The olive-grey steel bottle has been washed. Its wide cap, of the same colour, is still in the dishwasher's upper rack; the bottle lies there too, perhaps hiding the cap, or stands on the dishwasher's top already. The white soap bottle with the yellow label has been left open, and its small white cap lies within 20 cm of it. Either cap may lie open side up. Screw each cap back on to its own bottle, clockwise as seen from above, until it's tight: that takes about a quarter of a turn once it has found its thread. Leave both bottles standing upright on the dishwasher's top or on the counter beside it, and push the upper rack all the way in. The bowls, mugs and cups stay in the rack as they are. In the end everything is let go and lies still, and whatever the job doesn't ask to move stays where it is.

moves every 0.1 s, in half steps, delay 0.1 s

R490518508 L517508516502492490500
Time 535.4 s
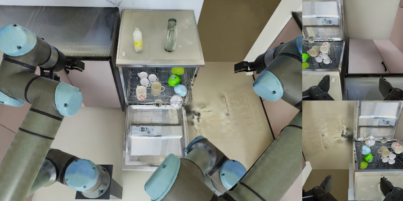C559 R601651374498588548400497500087 L420649375500588547400498504087

R478536515496500501500 L533516535504482483500
R456574528492502500500 L566532568505464464500
R443598538487502501500 L586540587505454454500
R431620547488502499500 L602550603504448443500
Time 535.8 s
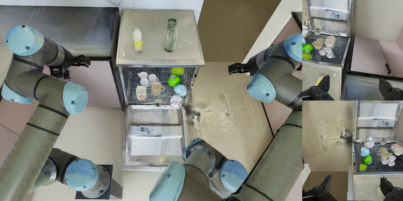C559 R596659377498589545400497501087 L427653383506586550401512490087

R430622549487502501500 L604550606504448441500
R428624548487502501495 L605552608501448438500
R430624549487502501495 L605550608499448438500
R428624548488502499493 L605550608493450436500
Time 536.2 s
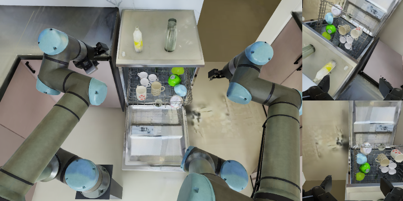C559 R584681386498593538400497502085 L446662402520580556421547460087

R428624548488502499500 L603550608491450436500
R428624548487502501500 L603552608489452436500
R430622549487502501500 L605550608489454436500
R428624548487502501500 L605550608485458435500
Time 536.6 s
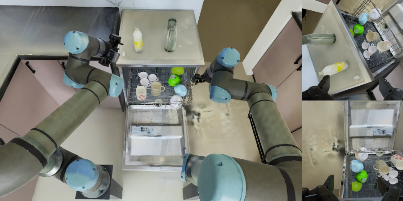C559 R571703395499595531400497504080 L464671421532573560461568438087

R429624546488502499500 L606548606484458432500
R428624548488502499500 L605548608480460431500
R428622548488502499500 L606550606477462433500
R428622550487502501500 L605550608475464432500
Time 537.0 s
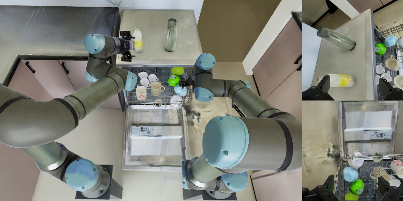C559 R558725403499597523400498505080 L483680441545563563508567427087

R428624548487502501500 L606550606474466432500
R430622551488504499500 L605550608472468431500
R428624548488504499500 L605550608470470431500
R428622548488502499500 L602548603469474433500
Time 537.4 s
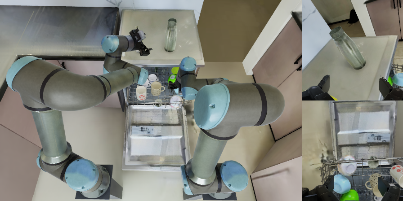C559 R545747412499599515400498507080 L502688460556552564549542423087

R428624548487502501500 L601548601467476434500
R428622550488502499500 L579538579473484450500
R428624548488502499500 L560528558479488462500
R429620546488502499500 L529512526492496484500
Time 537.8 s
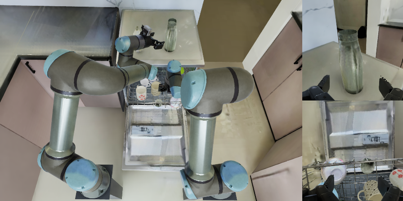C559 R533769421500600508400499508080 L518696477565541564568506427087

R434618543487502501500 L514506512496498491500
R448592535490502500500
R461568523492500500500
R481532512
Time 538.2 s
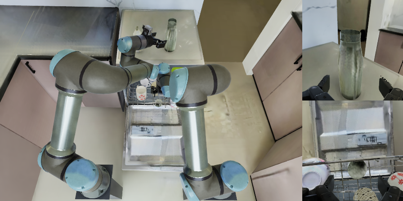C559 R522788428500600501400500509080 L520697479566539564570500428087

R493514504
hold
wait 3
R500524502 L510506517
R499550504 L522510534
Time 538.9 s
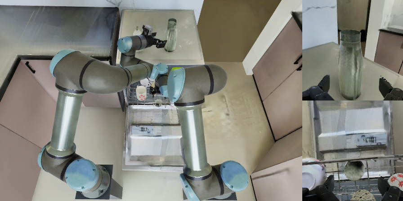C559 R520791429500600500400500509080 L520697480566539564570500428087

R501582506500502500495 L534518547
R502596507500502500495 L536520546
R503586505500502500495 L536522540
R501570502 L535520535
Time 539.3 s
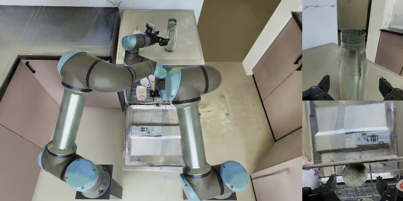C559 R520804430500600500401500510075 L526700487566539564570500428087

R500552502 L534522531
R500550502 L533522533
R500530500 L532522530
R500514500 L532520530
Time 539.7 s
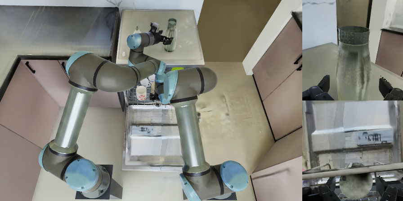C559 R520814430500600500401500510075 L532703493566539564570500428087

L532520530
L534522531
L532520530
L528520528
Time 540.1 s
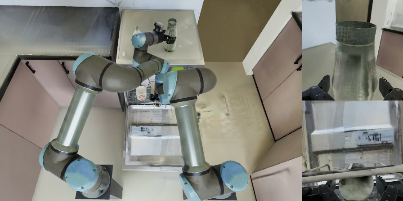C559 R520815430500600500401500510075 L538707499566539564569500428087

L517512516
L507508506
hold
hold
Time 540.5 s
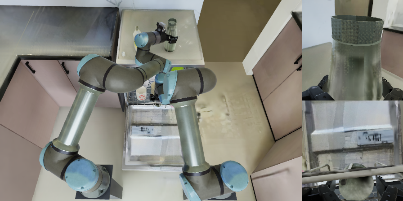C559 R520815430500600500401500510075 L540709502566539564570500428087

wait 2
R500500500500500500460 L502498500500500502460
R500500500500500500460 L502498500500500502460
R500500500500500500460 L502498500500500500460
R500500500500500500460 L500496500502500499460
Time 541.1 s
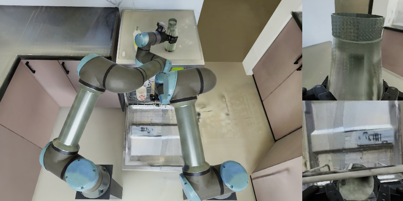C559 R520815430500600500401500510059 L541709501566540564570500428079

R500500500500500500460 L500496500502500500460
R500500500500500500460 L500502502500500502460
hold
hold
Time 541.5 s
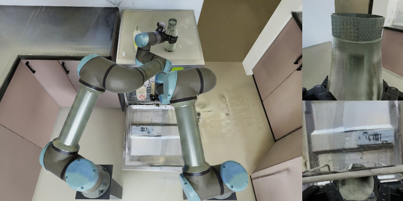C559 R520815430500600500401500510059 L541709502566540564570500428079

hold
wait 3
R500476502 L500480498
R499452504 L500460498
R505410505501500511490 L502456490
